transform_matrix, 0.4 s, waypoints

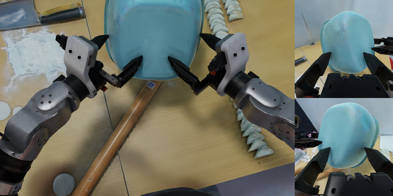R 319 -130 193, 85 47 -23, 42 -88 -22, 82. L 352 -7 197, 55 -80 -25, -77 -60 22, 82. Camera 114 5 723, 24 -6 -97, -26 -97 0
right matrix: 0.308 0.425 0.851 0.319 -0.092 -0.877 0.471 -0.130 0.947 -0.224 -0.231 0.193; gripper: 0.082
left matrix: 0.325 -0.773 0.545 0.352 -0.073 -0.595 -0.800 -0.007 0.943 0.220 -0.250 0.197; gripper: 0.082

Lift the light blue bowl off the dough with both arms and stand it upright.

right matrix: 0.220 0.473 0.853 0.290 0.057 -0.879 0.473 -0.127 0.974 -0.055 -0.220 0.195
left matrix: 0.172 -0.838 0.519 0.322 -0.155 -0.543 -0.825 -0.020 0.973 0.061 -0.223 0.196
